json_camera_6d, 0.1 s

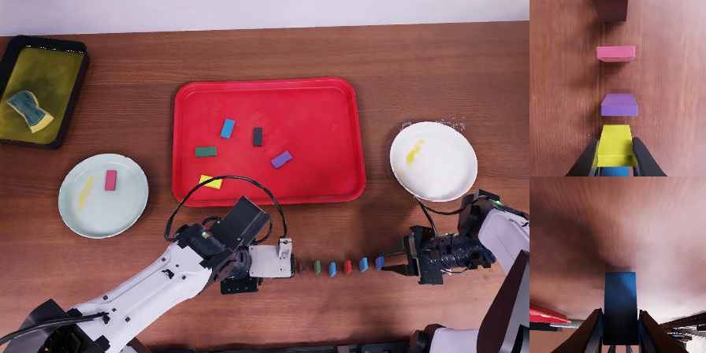R 234 163 859, -67 27 69, 6 95 -32, 19. L -17 176 849, 32 32 89, 5 94 -35, 20. Camera 902, 0 -36 -93
{"right": {"position": [0.234, 0.163, 0.859], "rotation": [0.741, 0.174, 0.648, 0.056, 0.947, -0.318], "gripper": 0.019}, "left": {"position": [-0.017, 0.176, 0.849], "rotation": [0.946, -0.153, -0.287, 0.046, 0.937, -0.347], "gripper": 0.020}}

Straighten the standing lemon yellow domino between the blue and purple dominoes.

{"right": {"position": [0.234, 0.163, 0.859], "rotation": [0.742, 0.175, 0.647, 0.055, 0.946, -0.319], "gripper": 0.013}, "left": {"position": [-0.019, 0.176, 0.850], "rotation": [0.948, -0.145, -0.284, 0.038, 0.936, -0.349], "gripper": 0.014}}
